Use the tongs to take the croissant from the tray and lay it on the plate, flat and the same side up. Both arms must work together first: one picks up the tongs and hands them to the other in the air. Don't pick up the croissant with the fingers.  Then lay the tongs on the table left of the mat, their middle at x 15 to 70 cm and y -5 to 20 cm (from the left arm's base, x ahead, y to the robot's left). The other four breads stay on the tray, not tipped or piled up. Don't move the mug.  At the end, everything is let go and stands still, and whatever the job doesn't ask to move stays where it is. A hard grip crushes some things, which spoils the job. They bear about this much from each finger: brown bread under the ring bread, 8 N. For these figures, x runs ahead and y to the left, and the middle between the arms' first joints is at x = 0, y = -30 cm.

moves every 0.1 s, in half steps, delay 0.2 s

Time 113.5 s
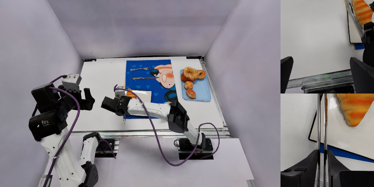C559 R467689337489579560598499519015 L430634327513558580599499484081

R519532493491504496490
R525538492490508494490
R529530491493510498490
R527514493497512503490
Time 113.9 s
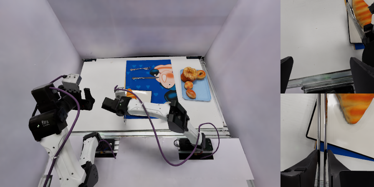C559 R468692336491581557598497520015 L430634327513558580599499484081

R531506493499514506490
R529492491500516510490
R529484491500516510490
R521482493502514510490
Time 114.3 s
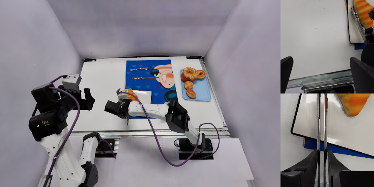C559 R473698334496583555598493517015 L430634327513558580599499484081

R517482494502514510490
R510478498504510509490
R510478500504510509490
R512478499504510509490
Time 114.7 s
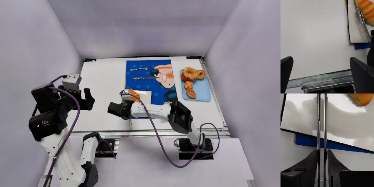C559 R477699332498584555599494514015 L430634327513558580599499484081

R516480498504512509490
R516480498504512507490
R511480502504510507490
R505478505506508507490
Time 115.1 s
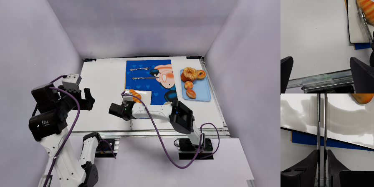C559 R479699331498584554599494512015 L430634327513558580599499484081

R505478505506508507490
R505478505506508507490
R505478505506506507490
R504478507505506505490
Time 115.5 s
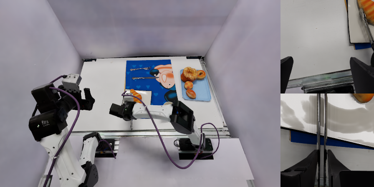C559 R479699330499584554599495510015 L430634327513558580599499484081

R500480508505504505490
R498486509505502503490
R500492508
R499496506
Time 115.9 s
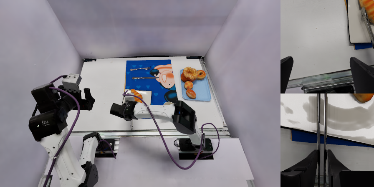C559 R480697330498583555600497508015 L430634327513558580599499484081

R499496504
R499498504
hold
hold
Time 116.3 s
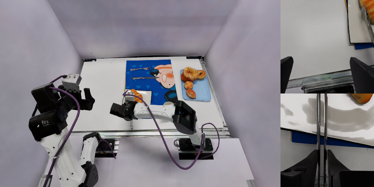C559 R480697331498583556600497508015 L430634327513558580599499484081

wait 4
R490490502
R484484502
R472474503
R467474502
R453486509501488494490
R442504514504474491490
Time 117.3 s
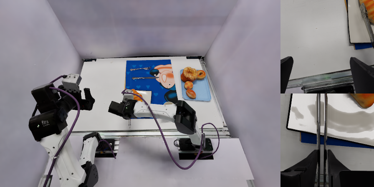C559 R476691332494582558600502508015 L430634327513558580599499484081

R455526511503472485490
R446534515505464486490
R429528521506458492490
R430526519505464497490
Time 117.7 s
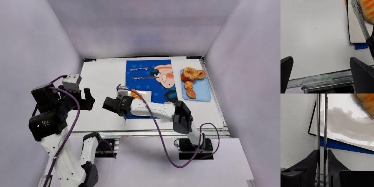C559 R469685335488579560599503515015 L430634327513558580599499484081

R416536520506458499490
R409550516506454501490
R420552511502460500490
R412560509502456501490
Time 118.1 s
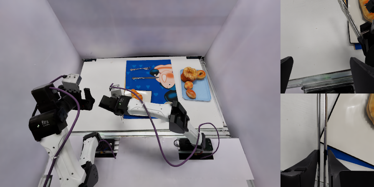C559 R460684338479576562595500531015 L430634327513558580599499484081

R404560511503452503490
R414550508502460508490
R406552510504456507490
R402556511504452507490
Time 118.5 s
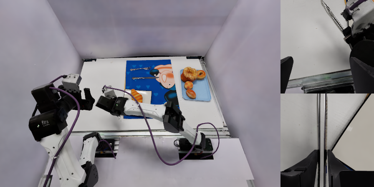C559 R451688340469573561588498547015 L430634327513558580599499484081

R411548507502458508490
R407558508504452509490
R411564505504450509490
R417552504502456510490
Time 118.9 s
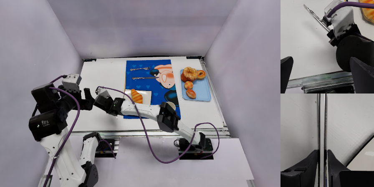C559 R442692343458570558579497561015 L430634327513558580599499484081

R424556502500466510490
R436558497498474509490
R447548494498480509490
R453552493496484507490
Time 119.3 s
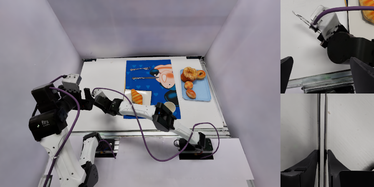C559 R434697344450568553569495572015 L430634327513558580599499484081

R459554491496486507490
R459552491494488508490
R465548490494488508490
R467546491494490508490
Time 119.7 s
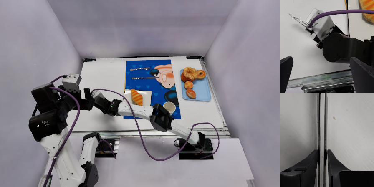C559 R431701345448568552567494574015 L430634327513558580599499484081

R469546489494490508490
R469548489494490508490
R471554489493490506490
R471558490493490506490
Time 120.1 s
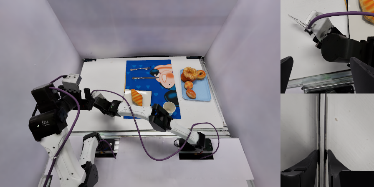C559 R430703345448567552567495574015 L430634327513558580599499484081

R473552490493490506490
R473544490493490506490
R473536490494490508490
R475534490494490508490
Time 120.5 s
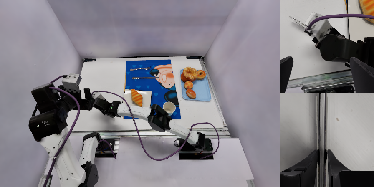C559 R430706345448568552567495574015 L430634327513558580599499484081

R474534488494490508490
R474536488493490506490
R481536488495490503490
R487530491496492501490
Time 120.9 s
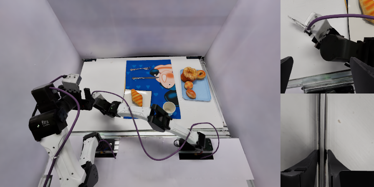C559 R429706345446567551566496575015 L430634327513558580599499484081

R492512494
R499508496
R502506500
R504506499
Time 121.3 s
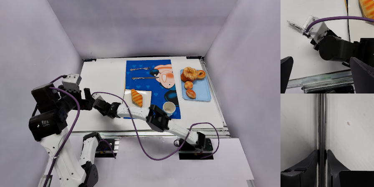C559 R426709344443567548564499577015 L430634327513558580599499484081

R504506501
R504506501
R504506501
R504506501
R504506501
R504506501
R504506501
R504506499
R504506501
R504506501
R504506501
R504506501
R504506499
R504506501
R504504501500502498515
R504504501500502498515
R504502499500502498533
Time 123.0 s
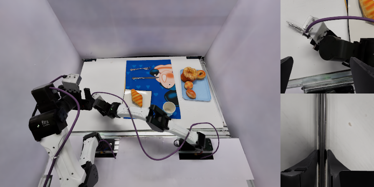C559 R426709344442566548563499578015 L430634327513558580599499484081

R504500499500502498519
R504498501500502498531
R504496501500500498519
R504494499498500499532
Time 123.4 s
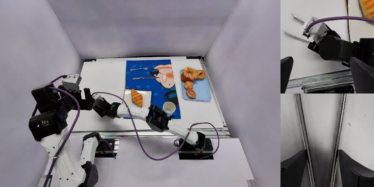C559 R426710344443566548564499577050 L430634327513558580599499484081

R501492498498500499520
R501486498498500500514
R500482498
R503456495
